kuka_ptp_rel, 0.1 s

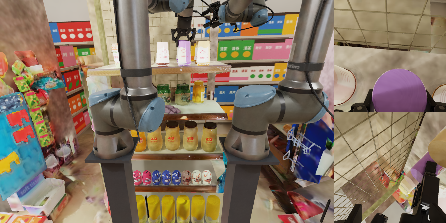R joints -89 -90 -104 -26 152 91, 537 -143 236, 35 88 -32, -65 -1 -76, 87. L joints -111 -91 -94 -58 104 -26, 542 -29 108, 51 6 -86, 13 -99 0, 61. Camera -565 2 112, 93 6 -36, 5 -100 -3

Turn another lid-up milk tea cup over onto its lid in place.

R: PTP_REL {A1 -0.11, A2 -0.04, A3 0.06, A4 -0.21, A5 0.08, A6 -0.17}
R: GRIP(87.6)
L: PTP_REL {A1 -0.01, A2 -0.03, A3 -0.16, A4 0.23, A5 0.03, A6 -0.03}
L: GRIP(20.6)
